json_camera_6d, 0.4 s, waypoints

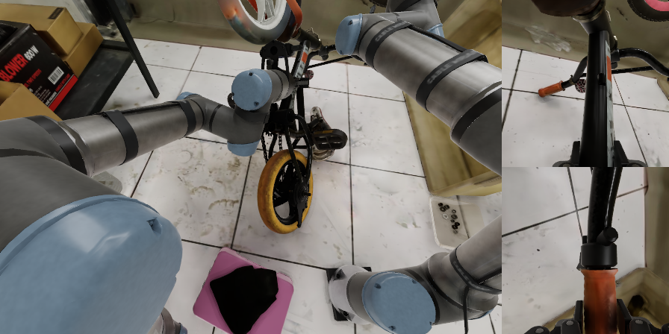R 478 -380 726, 42 10 90, 33 -94 -5, 33. L 135 -270 659, 45 -38 81, 89 12 -43, 32. Camera 741, 2 -44 -90
{"right": {"position": [0.478, -0.380, 0.726], "rotation": [-0.845, -0.322, 0.426, 0.333, -0.942, -0.052], "gripper": 0.033}, "left": {"position": [0.135, -0.270, 0.659], "rotation": [-0.068, -0.917, -0.392, 0.893, 0.120, -0.434], "gripper": 0.032}}

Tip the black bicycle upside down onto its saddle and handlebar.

{"right": {"position": [0.510, -0.362, 0.765], "rotation": [-0.869, -0.374, 0.325, 0.392, -0.920, -0.010], "gripper": 0.000}, "left": {"position": [0.173, -0.270, 0.656], "rotation": [0.040, -0.922, -0.384, 0.932, 0.173, -0.318], "gripper": 0.000}}
